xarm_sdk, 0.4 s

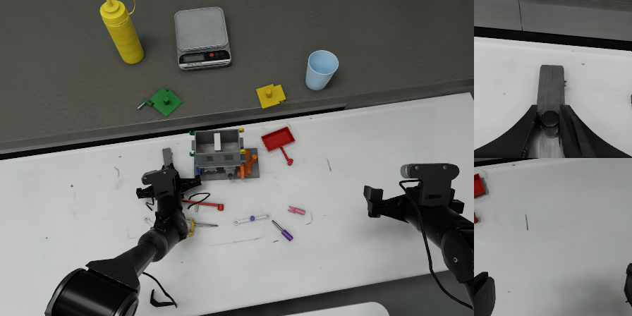R 287 -335 199, 60 -8 -80, -14 -99 0, 98. L 472 141 19, 86 7 -51, 8 -100 1, 13. Camera 161 1 794, 38 -5 -92, -14 -99 0
right.set_servo_cartesian([287.2, -335.4, 199.5, -179.9, -37.2, -8.2])
right.set_gripper_position(840)
left.set_servo_cartesian([472.3, 141.2, 18.9, 178.7, -59.6, 5.9])
left.set_gripper_position(109)

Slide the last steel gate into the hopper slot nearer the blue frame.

right.set_servo_cartesian([287.2, -335.3, 199.4, -179.9, -37.2, -8.3])
right.set_gripper_position(848)
left.set_servo_cartesian([442.9, 137.3, 43.5, 181.8, -58.4, 1.8])
left.set_gripper_position(0)
